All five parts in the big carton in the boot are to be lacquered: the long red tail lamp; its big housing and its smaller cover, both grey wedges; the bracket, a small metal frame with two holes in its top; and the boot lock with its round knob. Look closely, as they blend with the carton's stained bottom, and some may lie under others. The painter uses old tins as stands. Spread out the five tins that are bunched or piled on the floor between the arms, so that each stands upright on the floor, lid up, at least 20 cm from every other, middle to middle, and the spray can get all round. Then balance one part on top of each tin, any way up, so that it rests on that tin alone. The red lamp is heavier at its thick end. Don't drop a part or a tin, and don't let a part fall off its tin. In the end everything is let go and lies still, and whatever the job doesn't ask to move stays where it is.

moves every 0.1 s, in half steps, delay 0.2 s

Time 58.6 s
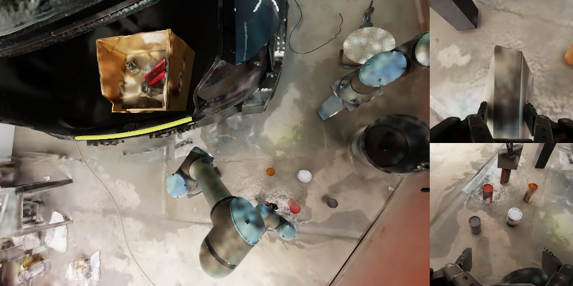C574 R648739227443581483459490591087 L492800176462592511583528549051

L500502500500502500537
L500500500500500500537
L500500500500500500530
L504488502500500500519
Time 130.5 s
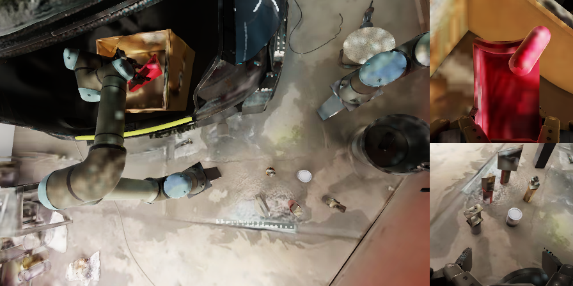C574 R648739227443581483459490591087 L361690359540590519542500409067

L513392291510484493490
L525412290509486495490
L536434299509486495490
L543456317506488496490
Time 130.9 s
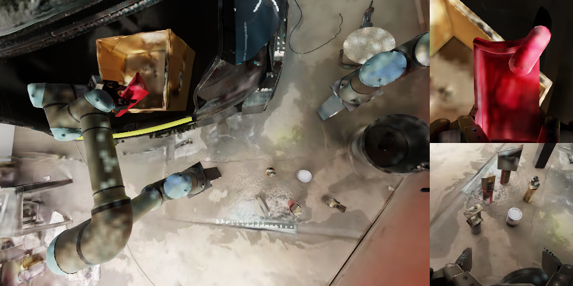C574 R648739227443581483459490591087 L361664318542586528552503414067

L547474341506488496490
L544488373506490496490
L536498406505492498490
L521502444
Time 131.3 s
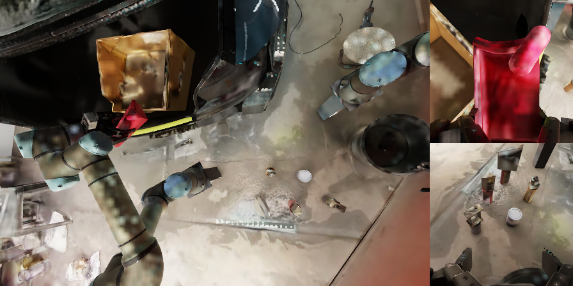C574 R648739227443581483459490591087 L368655285541584536558506419067

L511502476
L502502495
hold
hold
